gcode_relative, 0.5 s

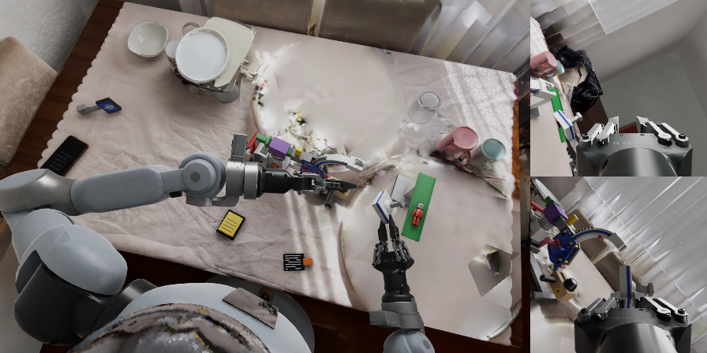R 405 -186 189, 88 47 -4, 33 -56 76, 19. L 375 -58 357, 43 -90 -6, -33 -22 92, 28. Camera 100 -12 1011, 31 16 -94, 46 -89 0

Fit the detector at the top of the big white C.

T1 G91 G1 X28.3 Y16.8 Z10.4 A-15.7 B-10.0 C10.6 S0.0
T2 G91 G1 X0.0 Y0.0 Z0.0 A0.0 B0.0 C0.0 S28.9
